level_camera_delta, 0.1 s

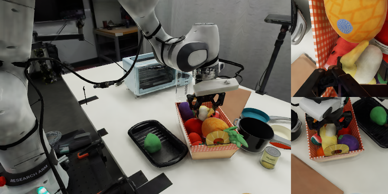R 227 417 575, 14 99 -1, -99 14 0, 60. Camera 512, -2 50 87, 100 4 0

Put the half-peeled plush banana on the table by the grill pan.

R500500500500500500460
